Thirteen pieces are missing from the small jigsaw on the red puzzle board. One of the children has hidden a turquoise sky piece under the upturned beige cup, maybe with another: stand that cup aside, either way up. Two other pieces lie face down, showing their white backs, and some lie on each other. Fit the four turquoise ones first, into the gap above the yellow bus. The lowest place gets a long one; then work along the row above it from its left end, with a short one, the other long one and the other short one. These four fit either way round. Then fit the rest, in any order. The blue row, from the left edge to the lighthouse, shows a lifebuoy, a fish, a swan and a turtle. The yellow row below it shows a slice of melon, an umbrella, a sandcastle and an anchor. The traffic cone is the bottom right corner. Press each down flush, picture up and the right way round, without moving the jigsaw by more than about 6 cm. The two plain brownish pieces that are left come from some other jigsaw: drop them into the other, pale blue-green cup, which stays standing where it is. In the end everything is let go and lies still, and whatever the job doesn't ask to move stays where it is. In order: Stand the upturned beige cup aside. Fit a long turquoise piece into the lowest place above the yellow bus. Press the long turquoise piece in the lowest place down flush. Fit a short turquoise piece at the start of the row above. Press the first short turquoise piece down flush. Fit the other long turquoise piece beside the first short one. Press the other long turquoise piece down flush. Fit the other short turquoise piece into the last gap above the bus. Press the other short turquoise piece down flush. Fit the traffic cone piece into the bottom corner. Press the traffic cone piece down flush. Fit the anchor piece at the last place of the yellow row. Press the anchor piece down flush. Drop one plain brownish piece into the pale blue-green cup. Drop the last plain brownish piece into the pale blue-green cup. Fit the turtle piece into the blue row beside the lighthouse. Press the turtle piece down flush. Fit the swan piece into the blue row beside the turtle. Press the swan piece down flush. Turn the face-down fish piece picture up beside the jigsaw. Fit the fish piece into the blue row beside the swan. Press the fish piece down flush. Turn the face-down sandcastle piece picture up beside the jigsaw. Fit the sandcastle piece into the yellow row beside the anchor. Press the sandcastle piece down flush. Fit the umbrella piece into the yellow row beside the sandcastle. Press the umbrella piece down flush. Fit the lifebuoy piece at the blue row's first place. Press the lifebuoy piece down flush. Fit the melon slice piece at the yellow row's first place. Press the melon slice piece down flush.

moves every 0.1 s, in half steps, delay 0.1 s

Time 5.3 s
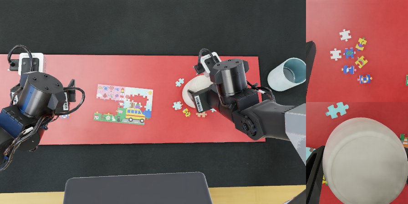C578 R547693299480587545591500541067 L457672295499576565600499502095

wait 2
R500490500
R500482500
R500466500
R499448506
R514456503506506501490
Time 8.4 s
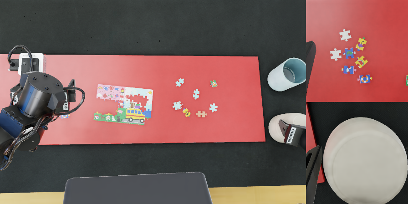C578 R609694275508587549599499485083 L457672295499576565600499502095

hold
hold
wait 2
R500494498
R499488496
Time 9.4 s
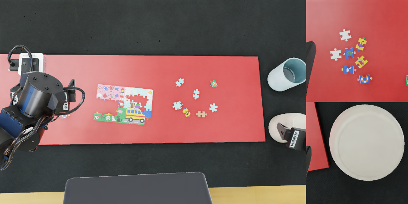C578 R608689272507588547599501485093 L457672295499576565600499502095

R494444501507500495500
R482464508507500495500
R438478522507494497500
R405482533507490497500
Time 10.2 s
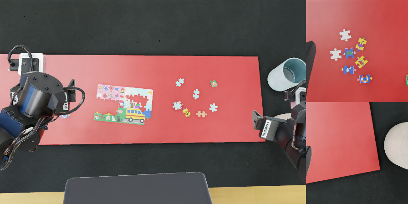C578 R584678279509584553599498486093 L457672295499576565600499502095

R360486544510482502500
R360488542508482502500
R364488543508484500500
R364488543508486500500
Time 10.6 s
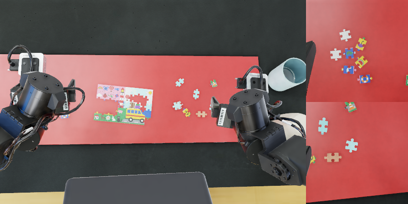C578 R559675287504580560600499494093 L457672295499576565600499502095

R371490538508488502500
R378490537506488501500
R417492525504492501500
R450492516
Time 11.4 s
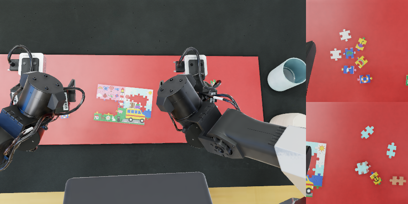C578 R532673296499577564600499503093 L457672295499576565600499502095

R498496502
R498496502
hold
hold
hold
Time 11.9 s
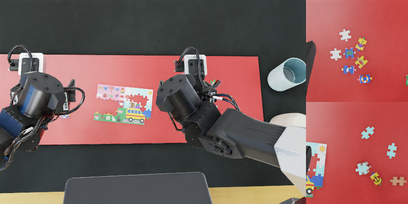C578 R531673296499577564600500503093 L457672295499576565600499502095

R504508501496502499460 L495506497496502499500
R508516500490504500460 L487510495492502498500
R524550501471510500460 L458532487482506500500
R540578504453514500474 L434550482471512500500
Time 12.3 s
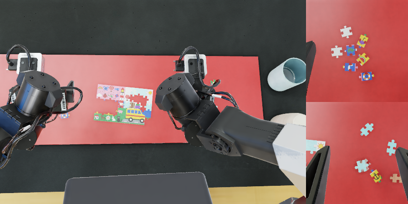C578 R532675295499581559600500501055 L455674294501579562600499499095

R552598507443518500487 L409562475465512503500
R556604508438522501500 L401566475462510504500
R556602508442522504500 L403566475462508506500
R552600507446522505500 L411566477464508507500
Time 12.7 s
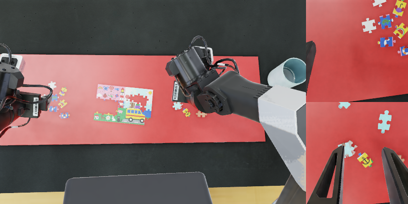C578 R540694295502597523599500490036 L440686289506591542599499488095

R538570504463514502500 L440546485474504505500
R523540505479508502500 L467526493485500501500
R507512504491502502500 L490510500
R501502504 L496502501
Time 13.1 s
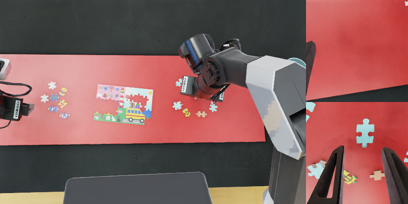C578 R547706296502600500598498481036 L429694286505596527599500484095

hold
hold
hold
R504504499500500502487
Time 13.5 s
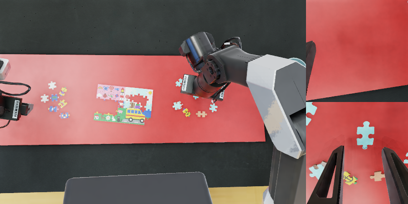C578 R547706296501600500598499481036 L429694286505596527599500484095

R508508500500500502487
R508512500500500500493
R504516499
R503520497
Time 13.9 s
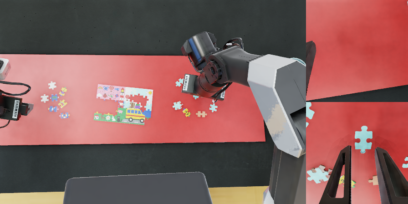C578 R547707297500600501598500481024 L429694286505596527599500484095

R503522497
R503516497
R503510497
R502504498
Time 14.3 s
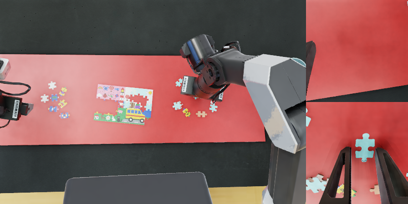C578 R547710296501600500598500482024 L429694286505596527599500484095

R502504498
R502504498
R502504498
R502504498
R502502498
hold
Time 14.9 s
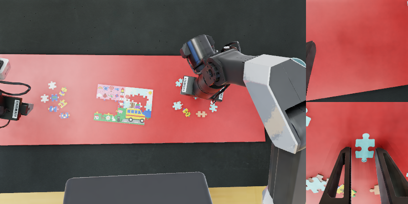C578 R547710296500600501598500482024 L429694286505596527599500484095

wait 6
R502502498498500500495
R502502498498500500495
R500502500500500500495
R498502500500500500495
R498502500500500500495
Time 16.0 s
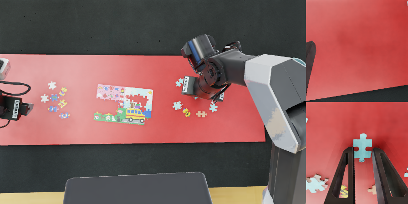C578 R548710296501600500598500482018 L429694286505596527599500484095

R498502500500500500495
R498502500500500500495
R498502500500500500495
R498502500500500500495
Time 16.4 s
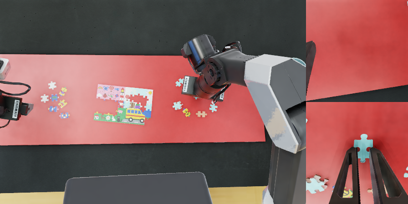C578 R548710296501600500598499481014 L429694286505596527599500484095

R498502498500500500495
R498502500500500500508
R498498500
R498494498
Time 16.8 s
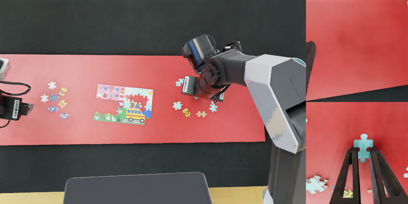C578 R548710296501600501598499481013 L429694286505596527599500484095

R498490498
R498484500
R498484500
R498482502
R496484507
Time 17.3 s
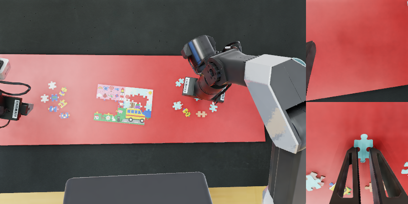C578 R548710295502600499598498482013 L429694286505596527599500484095

R496486507
R497486505
R497486505
R497488505
R497492503
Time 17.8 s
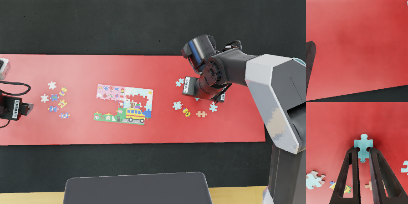C578 R548709296501600499598499481013 L429694286505596527599500484095

R498496502
hold
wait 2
R489488496
R475478493
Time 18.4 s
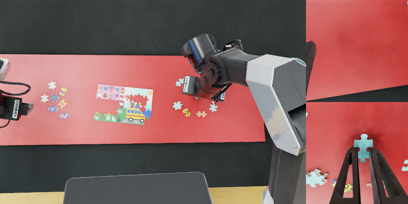C578 R548708296501600499598499481013 L429694286505596527599500484095

R433482480502494502500
R398492470502490502500
R372500456500486500500
R367506453500486500500
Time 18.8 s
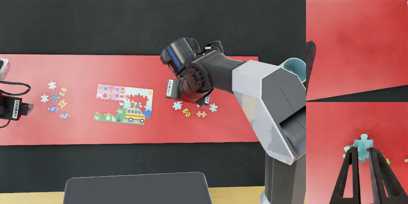C578 R533704292499600501599501483013 L429694286505596527599500484095

R379508456500486500500
R391506463500488500500
R425510480500492500500
R455516492
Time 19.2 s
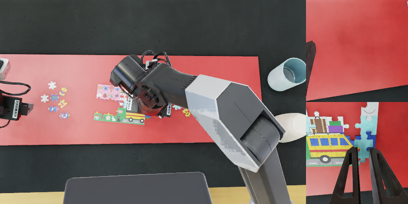C578 R511704284499600501600502490013 L429694286505596527599500484095

R480516500
R489514502
R496510501
R498508500
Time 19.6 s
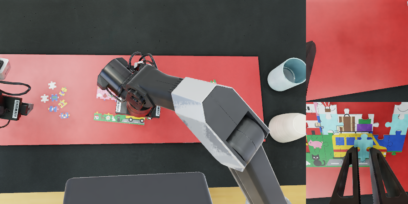C578 R506706284498600501600502491013 L429694286505596527599500484095

R500506500
R502506500
R502506498
R502506498
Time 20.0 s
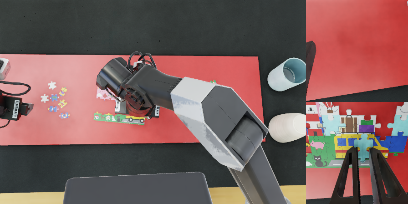C578 R506706284498600501600502491013 L429694286505596527599500484095

R502506498
R502504500
hold
hold
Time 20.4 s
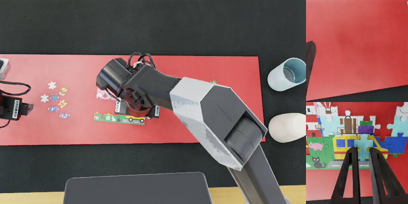C578 R506707284499600501600501491013 L429694286505596527599500484095

hold
R501508496498500498500
R504516493497498497500
R504520493
R501516494497500497500
R501512494
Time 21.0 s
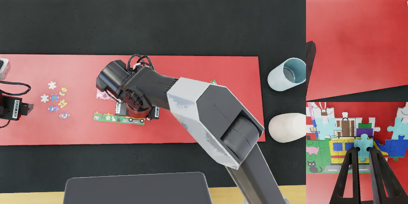C578 R507709283501600500600499492013 L429694286505596527599500484095

R503510497498498498500
R501508496
R500508498
R500508498
R501508496
R501508496
R500508498
R500506498
R500506498
R500506498
R500506498
R500506498
R500506498
R500506498
R500502498
R500500500
R500494502500502502500
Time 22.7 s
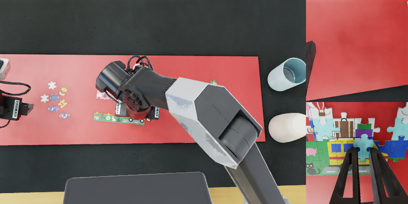C578 R507710283501600499600499492014 L429694286505596527599500484095

R497490503
R496474509505502505500
R493462513509502508500
R493464513507502508500
R496470509505502505500
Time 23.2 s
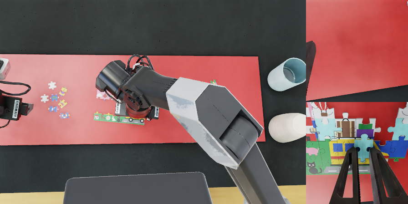C578 R506708283500600500600500492014 L429694286505596527599500484095

R514484509502502502500
R530492513500502500500
R539494517498502500500
R541496517
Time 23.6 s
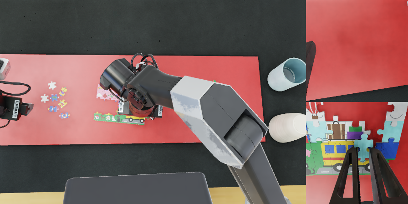C578 R509709284501600500600499492014 L429694286505596527599500484095

R524490511
R511486506
R501484504
R499484504
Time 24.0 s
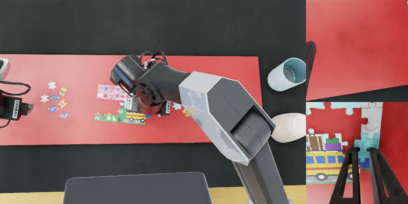C578 R513709286501600499600499491014 L429694286505596527599500484095

R499484504
R499486504
R495490505
R489498506
R485504505
R482508506
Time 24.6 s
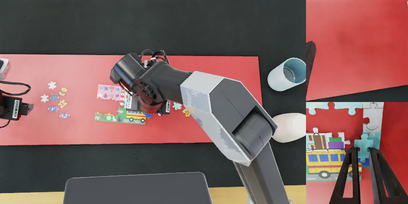C578 R513708286500600500600500491014 L429694286505596527599500484095

R490508500
R494504499
hold
hold
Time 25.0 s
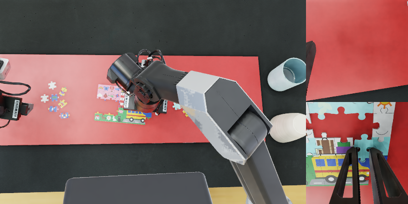C578 R511709287500600500600500491014 L429694286505596527599500484095

hold
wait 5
R500492500
R500484500
R512486501
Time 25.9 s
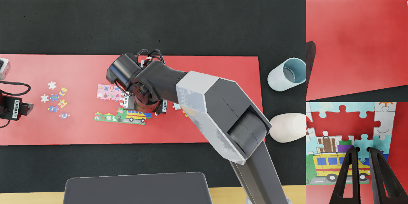C578 R511709286500600500600500491014 L429694286505596527599500484095

R523494499
R521494498
R512496501
R497500503
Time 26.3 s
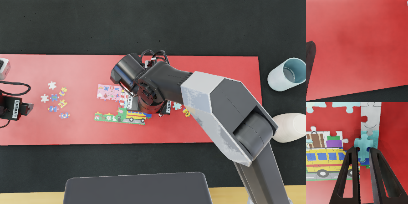C578 R514708286500600500600499491014 L429694286505596527599500484095

R491504506
R487506505
R487510503
R492506500
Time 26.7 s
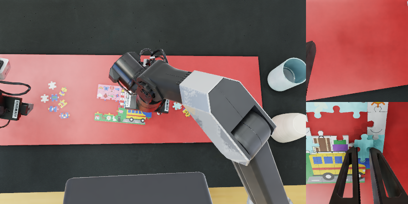C578 R512709287500600500600500491014 L429694286505596527599500484095

hold
hold
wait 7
R500492502
R500486500
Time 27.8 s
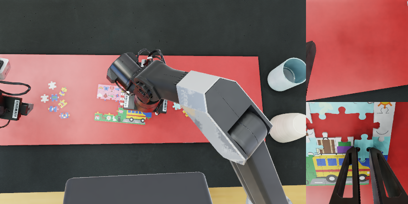C578 R511709287500600500600500491014 L429694286505596527599500484095

R511490498
R521494496
R519496496
R510500500
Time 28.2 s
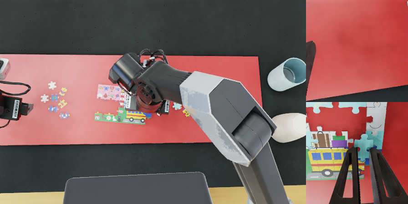C578 R513708286500600500600500491014 L429694286505596527599500484095

R497504503
R491508504
R487510505
R489512502
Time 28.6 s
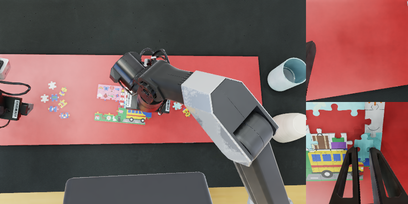C578 R512708287499600501600501491014 L429694286505596527599500484095

R492508500
R496504499
hold
hold
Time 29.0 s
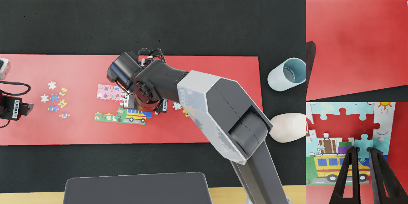C578 R511709287500600500600500491014 L429694286505596527599500484095

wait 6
R500494500
R502488500
R511488498
R521492496
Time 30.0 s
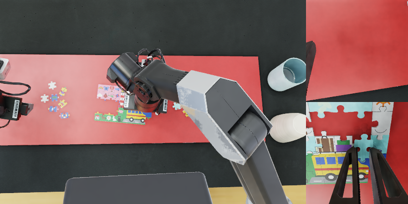C578 R512709287500600500600500491014 L429694286505596527599500484095

R519494498
R510494502
R497500505
R491504506
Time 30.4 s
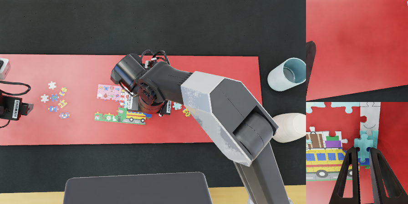C578 R514708286501600500600499491014 L429694286505596527599500484095

R486504507
R487508505
R491504502
R496502501
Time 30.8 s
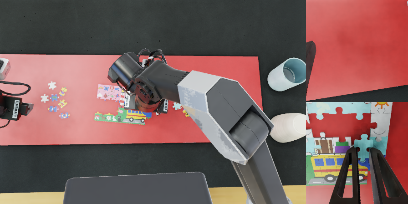C578 R512709287500600500600500491014 L429694286505596527599500484095

hold
hold
hold
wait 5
R500500500500500500514
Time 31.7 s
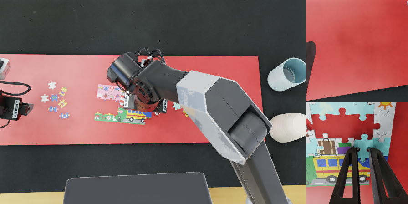C578 R511709287500600500600500491014 L429694286505596527599500484095

hold
hold
R500500500500500500492
R500500500500500500491
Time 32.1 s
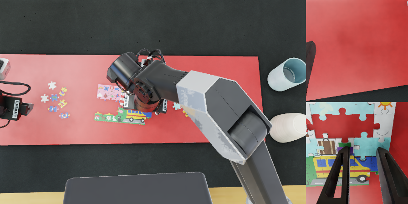C578 R511709287500600500600500491025 L429694286505596527599500484095

R502500500500500500495
hold
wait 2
R500496502
R500494502
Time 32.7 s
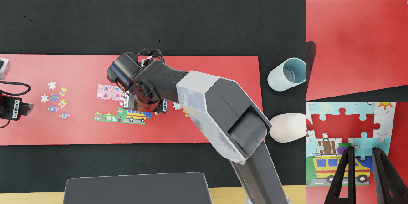C578 R511709287500600500600500491019 L429694286505596527599500484095

R500494502
R499494504502500502500
R499494504
hold
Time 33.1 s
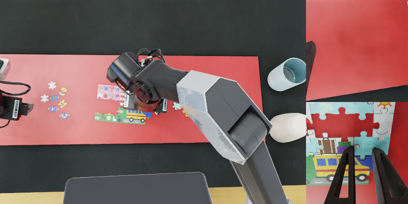C578 R511709287500600500600500491019 L429694286505596527599500484095

R500496502
hold
hold
hold
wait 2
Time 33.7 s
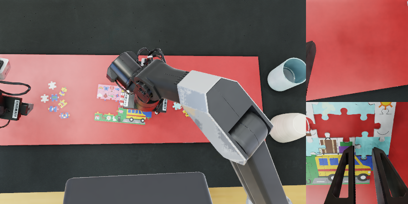C578 R511708287499600501600501491019 L429694286505596527599500484095

R507500506500500500487
R514500513500500500487
R512506509500502498494
R506512499498502498500
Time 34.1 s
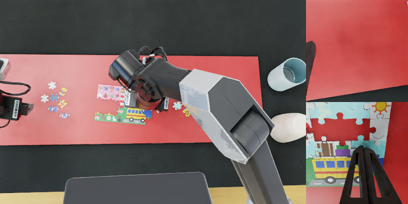C578 R512708289499600501600501491003 L429694286505596527599500484095

R503516495
R503516495497500497500
R503512495
R501508496
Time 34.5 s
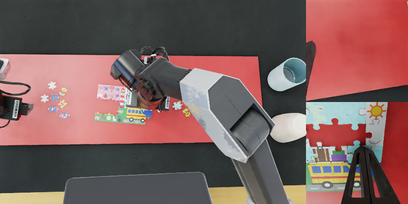C578 R513710289500600501600500491001 L429694286505596527599500484095

R501506496
R500504498
R502504498
R500504498
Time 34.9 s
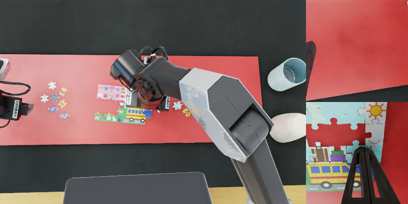C578 R513710289500600500600500491001 L429694286505596527599500484095

R500504498
R500504498
R500504498
R500504498
R500504498
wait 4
R500502500
R500500500
R500494502502500502500
R499490504
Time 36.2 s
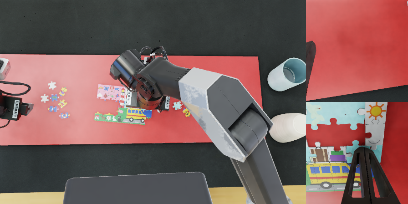C578 R513710289501600500600499491001 L429694286505596527599500484095

R496478509505500505500
R495466513507502508500
R496470511507502508500
R496476509505500505500
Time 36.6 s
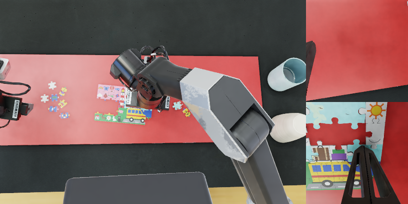C578 R513708289499600501600501491001 L429694286505596527599500484095

R497486503
R499488504
R499488504
R499488504
R499490504
